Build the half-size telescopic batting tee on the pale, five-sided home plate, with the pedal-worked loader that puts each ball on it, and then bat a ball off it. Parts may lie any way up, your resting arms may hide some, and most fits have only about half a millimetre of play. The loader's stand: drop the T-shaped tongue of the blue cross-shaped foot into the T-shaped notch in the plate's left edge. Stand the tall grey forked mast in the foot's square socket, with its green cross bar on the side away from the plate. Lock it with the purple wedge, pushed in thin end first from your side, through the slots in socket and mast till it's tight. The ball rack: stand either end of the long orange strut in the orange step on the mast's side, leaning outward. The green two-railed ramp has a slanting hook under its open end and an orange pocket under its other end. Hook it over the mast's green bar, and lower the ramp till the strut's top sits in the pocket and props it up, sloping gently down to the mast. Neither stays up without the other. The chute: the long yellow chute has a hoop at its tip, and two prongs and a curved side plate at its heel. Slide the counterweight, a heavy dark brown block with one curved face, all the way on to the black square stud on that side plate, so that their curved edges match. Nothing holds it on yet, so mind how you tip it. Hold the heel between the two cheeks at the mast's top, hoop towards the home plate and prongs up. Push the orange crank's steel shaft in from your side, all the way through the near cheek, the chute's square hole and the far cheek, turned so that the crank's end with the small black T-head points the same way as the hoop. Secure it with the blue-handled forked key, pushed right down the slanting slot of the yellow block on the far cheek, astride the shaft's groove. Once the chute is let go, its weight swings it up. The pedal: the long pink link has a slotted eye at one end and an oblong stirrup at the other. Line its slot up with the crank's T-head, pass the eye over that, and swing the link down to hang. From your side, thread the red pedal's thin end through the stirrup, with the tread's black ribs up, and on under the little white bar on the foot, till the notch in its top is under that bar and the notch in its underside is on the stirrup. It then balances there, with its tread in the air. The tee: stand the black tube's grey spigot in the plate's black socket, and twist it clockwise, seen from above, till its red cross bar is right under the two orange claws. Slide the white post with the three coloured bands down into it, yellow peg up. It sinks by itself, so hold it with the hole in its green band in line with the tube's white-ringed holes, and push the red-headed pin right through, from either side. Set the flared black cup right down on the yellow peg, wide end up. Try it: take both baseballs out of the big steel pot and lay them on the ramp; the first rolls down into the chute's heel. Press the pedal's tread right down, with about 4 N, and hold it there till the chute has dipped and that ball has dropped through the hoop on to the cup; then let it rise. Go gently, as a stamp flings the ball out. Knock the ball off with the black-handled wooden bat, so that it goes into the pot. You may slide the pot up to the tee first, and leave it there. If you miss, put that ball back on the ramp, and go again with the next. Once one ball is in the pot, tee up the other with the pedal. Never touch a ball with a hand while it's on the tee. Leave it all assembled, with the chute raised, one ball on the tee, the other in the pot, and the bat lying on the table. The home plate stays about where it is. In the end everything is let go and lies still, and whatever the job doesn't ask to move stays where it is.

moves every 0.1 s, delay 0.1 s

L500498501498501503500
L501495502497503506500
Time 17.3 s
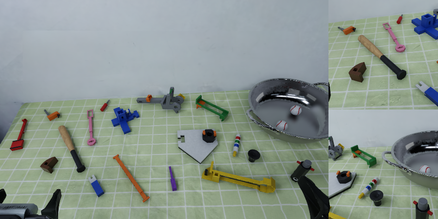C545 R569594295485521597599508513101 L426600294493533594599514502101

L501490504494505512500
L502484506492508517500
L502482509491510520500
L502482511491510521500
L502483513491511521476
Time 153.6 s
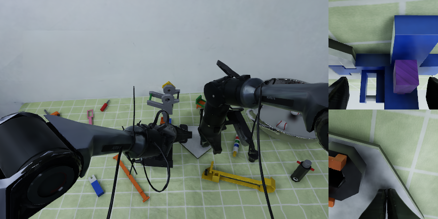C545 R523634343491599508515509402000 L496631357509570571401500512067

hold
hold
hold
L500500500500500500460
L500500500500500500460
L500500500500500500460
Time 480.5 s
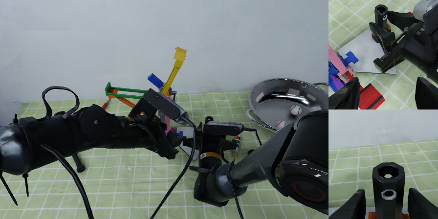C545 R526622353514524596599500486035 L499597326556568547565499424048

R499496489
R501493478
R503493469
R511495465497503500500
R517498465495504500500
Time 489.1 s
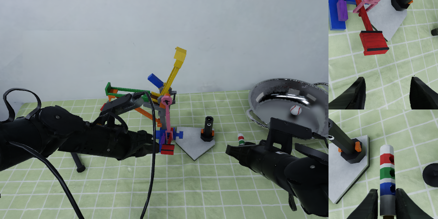C545 R542613322488569571594531487013 L485602319560573532580444479038

R472488466498478514490 L497499490486491491500
R469488467497477512490 L497499490486491491500
R467488468496477512490 L497499490486491491500
R464488469496476511490 L497498490486491491500
R463487471495476511490 L498498490487491491500
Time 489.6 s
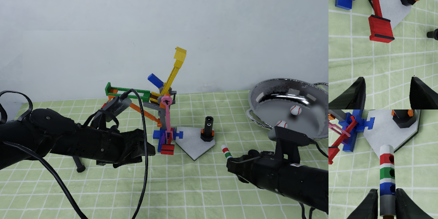C545 R531608311456566561587547511013 L483603316564572527575434501038

R462485474495475510490 L499498490487492491500
R461481478495476510490 L499497491487492491500
R461482482495476508490 L499497491486492491500
R463486485494477507490 L499497491486491490500
R467489489493479506490 L499497491486491490500
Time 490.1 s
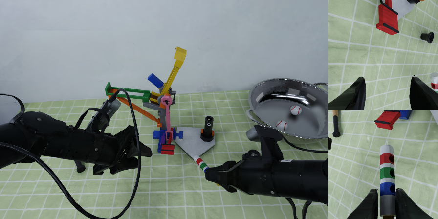C545 R516603302432563538574559533013 L481603314568570524566428522038

R470490492493480505490 L499497491486491490500
R472492496493481504490 L500497492486492490500
R474493498493482504490 L500497492485492490500
R475496501493483503490 L500497492485492490500
R477498503493484503490 L499498492484492490500
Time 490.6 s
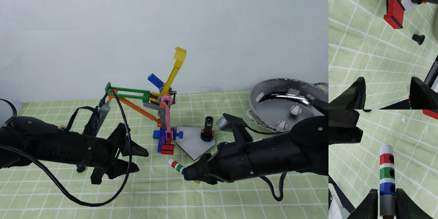C545 R505600302423562516562566542014 L480602313572566521554427542038

R484499501495488503490 L500498493488494492500
R488500501495490503490 L501498494489495493500
R489501502495491502490 L501498495490496493500
R489500503496491502490 L501498495491496493500
R490500502496492502490 L501499495492496494500
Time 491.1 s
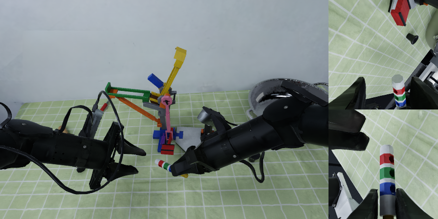C545 R499601305421561498553571546014 L479601311576562519541430558038

R493499500497494502490 L502499495494498495500
R494500499497494502490 L502498495492497494500
R494500500497494502490 L501497495490496493500
R493500501497494502490 L501497495488494492500
R495499499498495502490 L501497495488494492500
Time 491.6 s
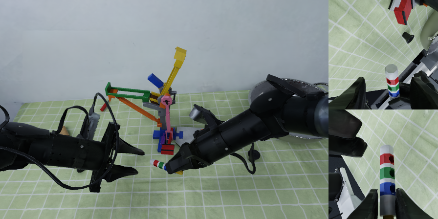C545 R496603307421560490550573546014 L479601311579559519534433567038

R497498498498497502490 L501497495489495492500
R498497497499498502490 L501497495493497494500
R498496497 L502498496495499496500
R498496496 L502499496497500497500
R498496497 L502498496498501498500
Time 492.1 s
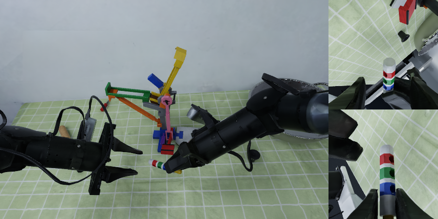C545 R496603307421560488549574546014 L478601311581556519525438575038

R498496497 L502498496
R498497498 L502498497
R499498499 L502499497
R499498500 L501500498
hold
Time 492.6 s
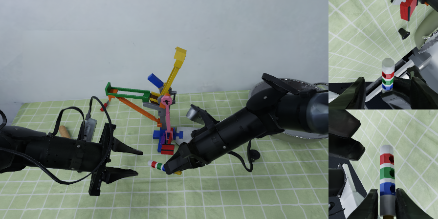C545 R495603306420559487547575547014 L479600310582555517525439575038

hold
hold
hold
L506503503500500499489
L511505505500500499489
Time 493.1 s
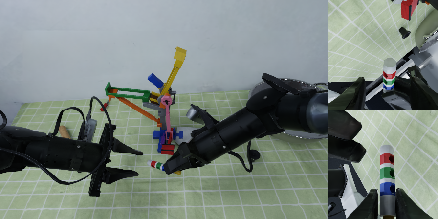C545 R495602306420558487547575547014 L479600310582554517525439576035

L509505505501501499494
L509506505
L509506505503501501500
L510506505503501502500
L509505505503500502500
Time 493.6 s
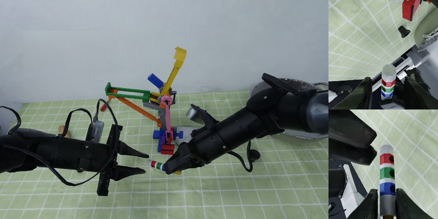C545 R495602306420558487547575547014 L482603311584553516523440577027

L508505505503500501500
L506503505503500501500
L506504504503501501500
L507504503503501502500
L505503503503501502500
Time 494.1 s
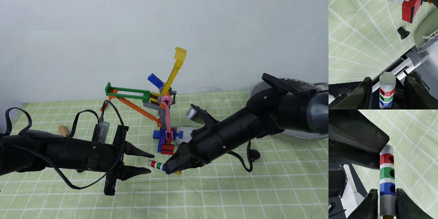C545 R495602306420558487547575547014 L485604312584552516523440576027

L503502503503500502500
L501501503
L501501502
L501501501
hold
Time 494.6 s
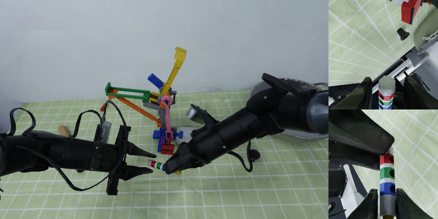C545 R495602306420558487547575547014 L486605312583553517523439576027

hold
hold
hold
hold
hold
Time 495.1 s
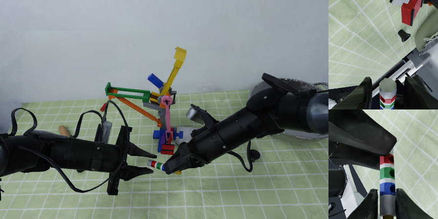C545 R495602306420558487547575547014 L486605312583554517524438575027

L500499501500500500473
L500499501500500500473
L500498501500500499487
L500498501500500499487
L501498501500500500487
L501499501
L500499501
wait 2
R500500500500500500518
R500500500500500500518
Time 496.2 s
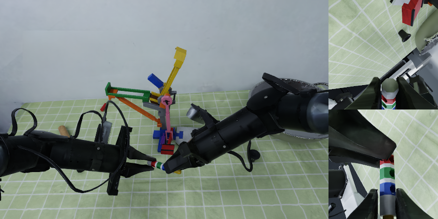C545 R495602307420558487547575547015 L486605312583554517524438575013

R500500500500500500513
hold
L500501498
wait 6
R500501500502499498500
R500501500505498496500
R501501500511496492500
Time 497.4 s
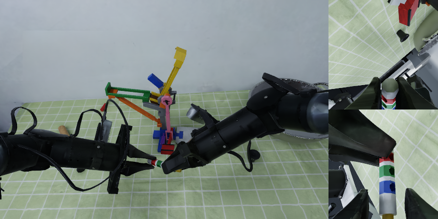C545 R495602306420559487547575547030 L486605313583553518524438575014

R502500502516495489500
R502500505519495487500
R502500507520495486500
R503501507521495486500
R503500507521495487500
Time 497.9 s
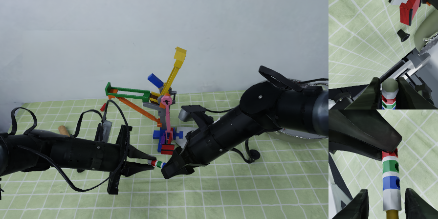C545 R495603305431572492552557564030 L486605312583553517524438575014

R503500507521495487500
R502499509521495487500
R502498509521495487500
R501497509521495488500
R500496509518496491500
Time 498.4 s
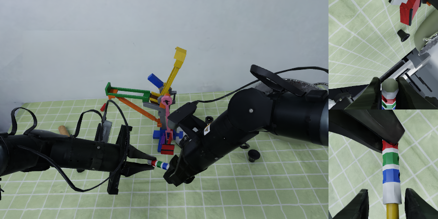C545 R497604304446584505552528580030 L486605312583553517524438575014

R500495509515497493500
R499494509510499497500
R498494509507500499500
R497494508505501501500
R496494508504501502500
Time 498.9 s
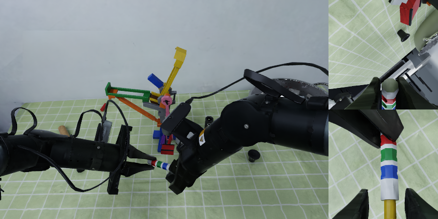C545 R498604304454588513551514585030 L486605312583553517524438575014

R496494508504501502500
R497494507504501502500
R497495506503501501500
R498497503
R499499502
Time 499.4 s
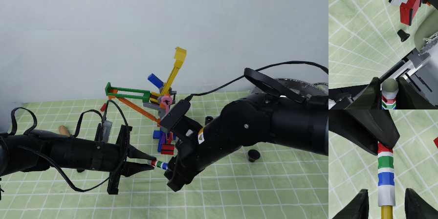C545 R497603306453587516551512585030 L486605312583553517524438575014

hold
hold
hold
R500501499500500500471
R499501499500500500471
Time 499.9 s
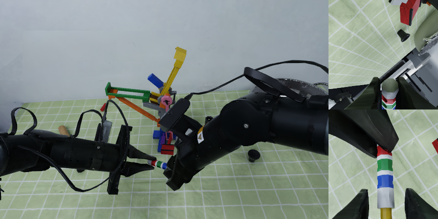C545 R497603306453587516551512585023 L486605312583554518524438575014

R500501499500500500485
R500501500500500500488
R500501500500500500488
R500501500500500500488
L500500500500501499516
L500500500500501499516
L500500500500501500512
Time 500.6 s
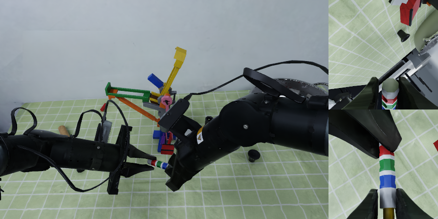C545 R496602306453587517551512585014 L486605312583553517524438575022

hold
R501502499
R501502499
hold
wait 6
L495497499
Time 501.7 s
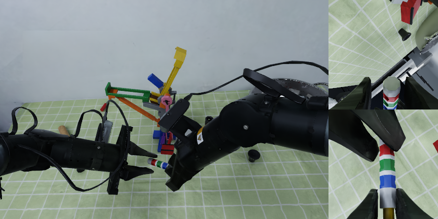C545 R496603306453587517551512585013 L486605312583554517525438575028

L491493498
L482489497
L475486497501500502500
R501499502498503501490 L471494501503499507500
R502498504497506502490 L470503505504499512500
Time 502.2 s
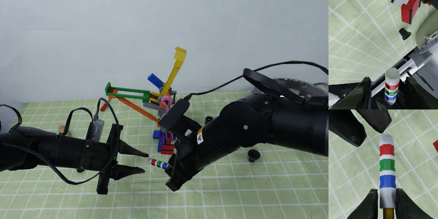C545 R496603306453587517551512585013 L481603311582555516526439575028

R503495508493512504490 L468513511505498517500
R504493511490518506490 L465518516506497520500
R504491512489520507490 L461519520508495521500
R503490513489521507490 L459519522508495522500
R501492509491515506490 L468513518507495517500
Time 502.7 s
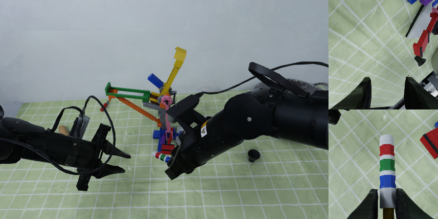C545 R498602309452586518565521573013 L468608315568571520539442572028

R502492509491515506490 L468511520507495516511
R502493510490515506490 L464512521508495517511
R502493509491514505490 L467510520507496516506
R502493509491514505490 L464510521507496517500
R502494509490515506490 L461509523508496518500
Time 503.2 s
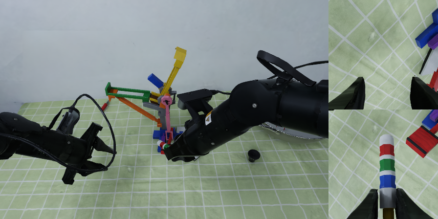C545 R499599313450584519576533556013 L456613321551582527550446568039

R502495509491514505490 L464508522507496516500
R502495509491515505490 L462506523508496516500
R503495510490515506490 L460505525509496517500
R503495509491514506490 L463504522508496515500
R503495510490514506490 L462502524509497516500
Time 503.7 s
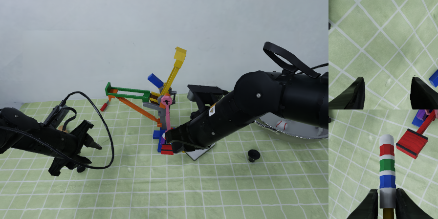C545 R501597317448583520583543536013 L443616328532588535559453565039

R503495510490515506490 L460501525509497517500
R502495509491513505490 L463499524509498516500
R502495509491513505490 L462497525510498517500
R503495509490514506490 L460496527511499517500
R502496508491513506490 L465495525510499515500
